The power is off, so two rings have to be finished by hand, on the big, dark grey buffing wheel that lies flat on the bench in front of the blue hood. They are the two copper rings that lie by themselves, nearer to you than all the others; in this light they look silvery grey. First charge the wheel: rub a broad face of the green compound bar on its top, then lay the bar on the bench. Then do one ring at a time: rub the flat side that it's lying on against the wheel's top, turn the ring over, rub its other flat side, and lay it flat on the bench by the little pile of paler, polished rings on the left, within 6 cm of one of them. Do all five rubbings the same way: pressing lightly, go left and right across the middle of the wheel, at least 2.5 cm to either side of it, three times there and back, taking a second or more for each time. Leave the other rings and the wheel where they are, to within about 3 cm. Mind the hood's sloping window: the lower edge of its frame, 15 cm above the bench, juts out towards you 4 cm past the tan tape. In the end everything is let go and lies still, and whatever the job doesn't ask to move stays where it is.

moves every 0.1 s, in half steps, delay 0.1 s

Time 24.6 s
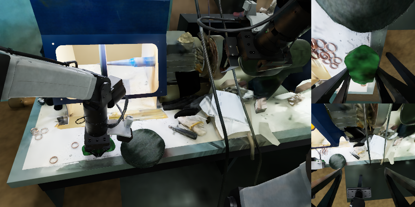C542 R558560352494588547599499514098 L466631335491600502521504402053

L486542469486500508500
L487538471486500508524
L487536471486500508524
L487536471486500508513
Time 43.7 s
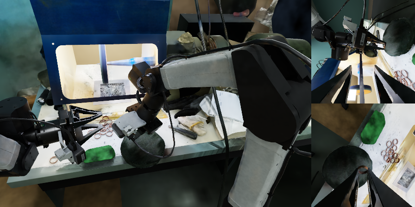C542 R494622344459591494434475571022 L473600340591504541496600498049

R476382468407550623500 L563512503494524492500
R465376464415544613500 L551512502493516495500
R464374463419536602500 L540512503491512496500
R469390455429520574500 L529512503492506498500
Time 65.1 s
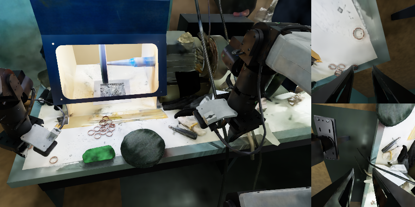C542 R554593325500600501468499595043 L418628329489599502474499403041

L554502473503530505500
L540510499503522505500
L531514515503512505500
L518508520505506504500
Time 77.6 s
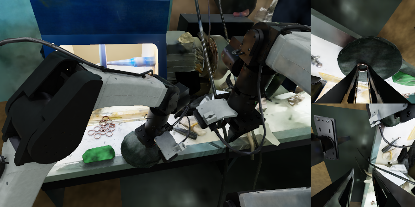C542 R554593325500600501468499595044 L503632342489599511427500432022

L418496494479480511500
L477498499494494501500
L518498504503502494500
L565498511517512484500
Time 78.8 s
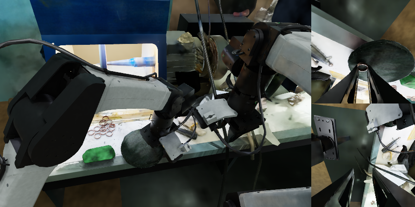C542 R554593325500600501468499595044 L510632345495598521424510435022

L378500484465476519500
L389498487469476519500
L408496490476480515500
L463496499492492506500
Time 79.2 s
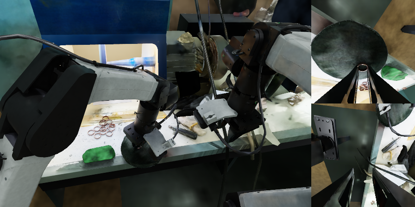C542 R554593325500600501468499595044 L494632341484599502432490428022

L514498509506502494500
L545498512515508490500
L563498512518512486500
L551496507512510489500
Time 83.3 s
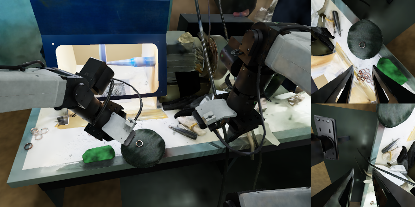C542 R553593325500600501465499594044 L483614341545584530457549424042

R420538529502468492500 L463468472532518419500
R406550532502462487500 L462466471538524423500
R393558537503456485500 L464466467543532432500
R387562540506452481500 L467466463544536438500
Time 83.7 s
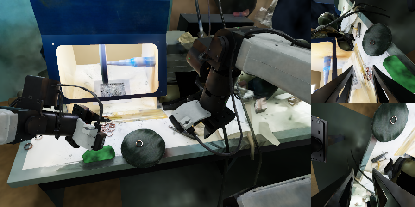C542 R538598331500600506445495583044 L473608341574550545482580442042

R387562543508450482500 L471468463551544450500
R385558548511450483500 L471478463550546462500
R392552549513454486500 L474486464548546472500
R401554544512458489500 L476486468548542479500
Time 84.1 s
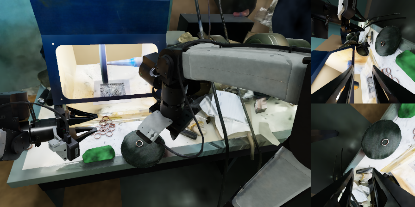C542 R518610337505600508424499565044 L467602339589516542494597476042

R420556534510466490500 L481492474534530484500
R433556527510474493500 L485496481523518488500
R451548519508482494500 L491504487504508491500
R465540514506490494500 L492514493488502490500
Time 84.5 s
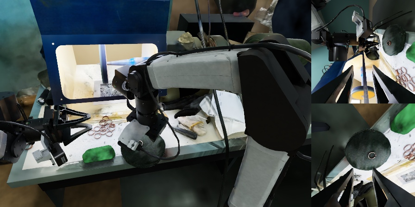C542 R505620341506599511415500552044 L465598336595501530497600505042

R475528513507494496500 L492518498479498491500
R481520510505496497500 L490518503476498490500
R489512508505496497500 L489518506475496491500
R492510506504496495500 L490518507476496493500
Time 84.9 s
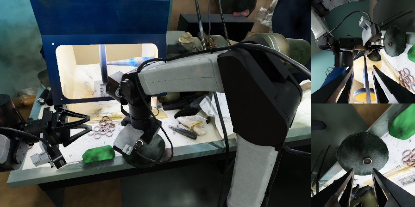C542 R502624342506599513413499550044 L465598334596500528498600506042

R492508506504496495500 L492512506484496495500
R494508506503496496500 L496506505495498498500
R494506506 L497502504
R494506506
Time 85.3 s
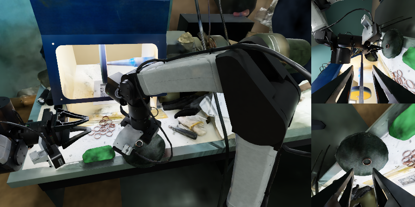C542 R502625342507599513413500549044 L465599335596500529501600496042

R494504506
R494500506
R495496507
R497496506
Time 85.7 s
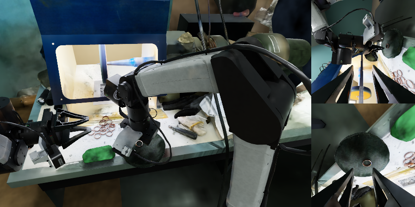C542 R501626342508599513413501549044 L464600335596500529501600497042

R497498504
hold
hold
R498502501
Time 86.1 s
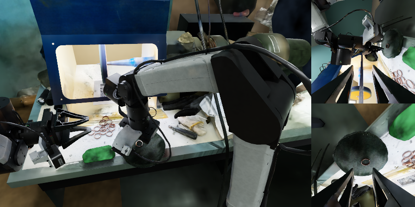C542 R501625342508599514412500548044 L464600335596500529501600497042

R496504502
R495510503
R492516502
R494520501
R495524498
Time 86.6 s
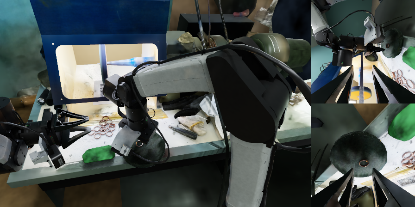C542 R500627343508599514412500548044 L464600335596500529501600497042

R498522496
R503522494
R507520492
R510518490
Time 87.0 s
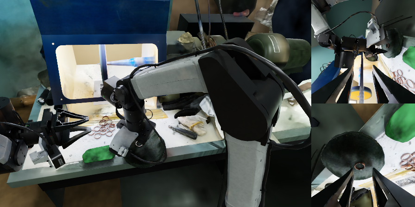C542 R498629345506599516412498548044 L464600335596500529501600498042

R513516486
R513514486
R513514486
R513514486497502495500
R513514486
R514514488
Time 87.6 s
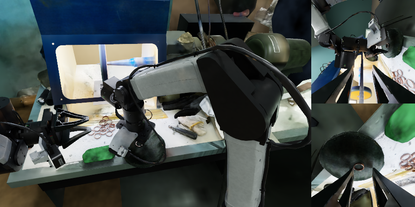C542 R498630344506599516412498547044 L464600335596500529501600498042

R511508492
R505504497
hold
hold
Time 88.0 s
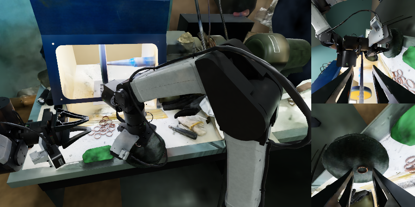C542 R499631343508599515412500548044 L464600335596500529501600498042

hold
R502500499500500500495
R502500499500500500495
R500500500500500500494
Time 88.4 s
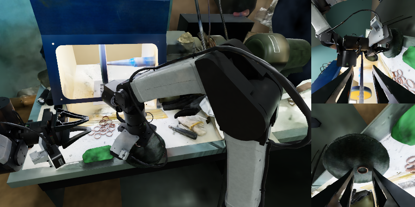C542 R499631343508599515412500548041 L464600335596500529501600498042

R498498501500500500494
R500498500500500500494
R498498501500500500494
R498498501500500500494
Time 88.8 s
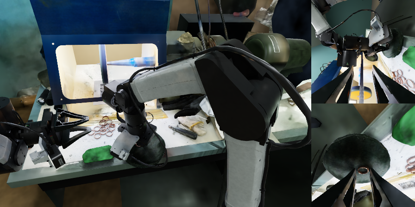C542 R499632343508599515412500548032 L464600335596500529501600498042

R498498501500500500494
R498498501500500500494
R498498501501500502494
R498498501501500502494
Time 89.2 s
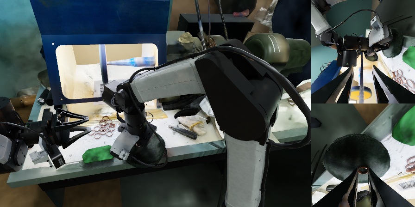C542 R499632343508599515412500548024 L464600335596500529501600498042

R498498501500500500494
R498498501500500500495
R498498501501500502495
R498494501499500503507
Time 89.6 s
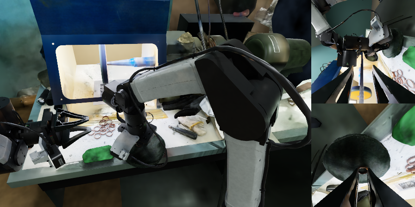C542 R499632343508599515412500548022 L464600335596500529501600498042

R499490498497502506500
R499476498491506514500
R496462497488510520500
R491446496479516534500
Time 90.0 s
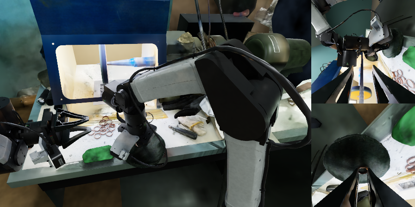C542 R499631343508599513413500549022 L464600335596500529501600498042

R486430499475522547500
R477422503468530563500
R470420498462534573500
R467424493456536578500
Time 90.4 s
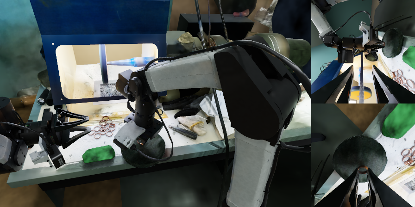C542 R500626342491600500420493560022 L464600335596500529501600498042

R466424487453536582500
R466424484450536584500 L505500502
R470428478448536585500 L511500503
R468426479447536587500 L527500508
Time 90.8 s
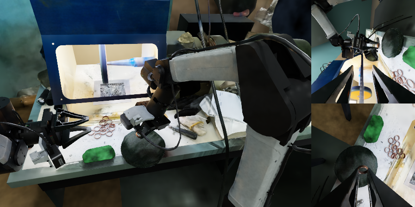C542 R498620342456588484439484578022 L464599335596500529501600498042

R470420478447536587500 L542500511
R469412480447536587500 L559502514492502498500
R469408480444536587500 L565502520492502498500
R468410479445534579500 L569502522495500498500
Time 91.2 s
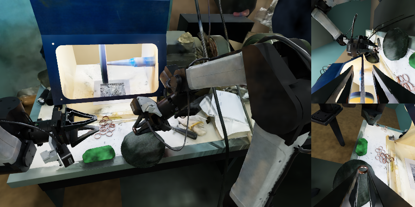C542 R494614342422560481463482591022 L471599336596500527500600500042

R471414475441530572500 L568500525
R483428468440520553500 L562500523496498500500
R494448460432510534500 L556500524
R503468467445502516500 L542500519
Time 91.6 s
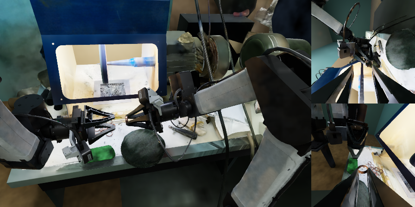C542 R488605344404526490485482597022 L482600339597500525500600499042

R506478474459498508500 L530502513
R507482478478496505500 L518502508
R507484483489496506500 L512504505
R506484486494496506500 L510504502
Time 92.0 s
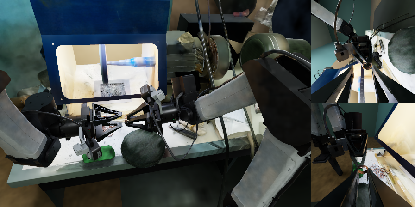C542 R487604342403520488488500599022 L486600341596501527500600499042

R506484486498496505500 L509502500
R506484490501496506500 L509502500
R504486495503496505500 L508502498
R503492496 L506502499
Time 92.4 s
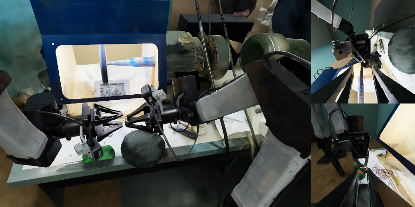C542 R488602340403518486486502599022 L486600342596501527500600499042

L504500498
hold
hold
hold
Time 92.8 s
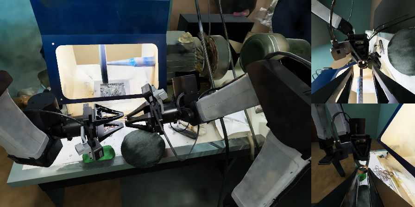C542 R488601339403517485485502599022 L487600341596501527500600497042

hold
L506498499
L511498499
L513498500
L513498502
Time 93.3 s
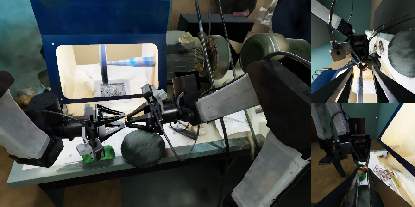C542 R488601339403517485485502599022 L488600341597501526500600497042

L506498503
L502498504
hold
hold
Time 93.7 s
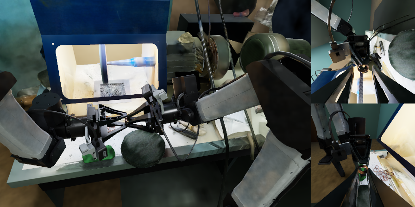C542 R488601339403517485485501599022 L489600341596501526500600497042

hold
L500500500502500499495
L500500500502500499495
L500500500502500499494
L500500500500500500494
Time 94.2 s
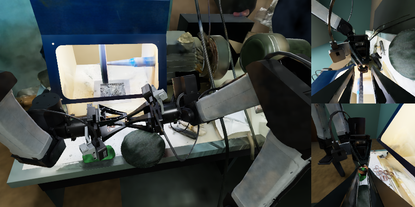C542 R488601339403517485485502599022 L489600341596501527500600497037

L500500500500500500494
L500500500500500500494
L500500500500500500494
L500500500500500500494
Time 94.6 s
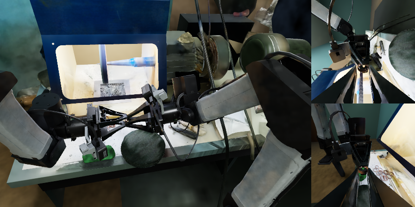C542 R488601339403517485485501599022 L489600341596501527500600497028

L500500500500500500494
L500500500500500500494
L500498500502500499494
L500498500502500499495
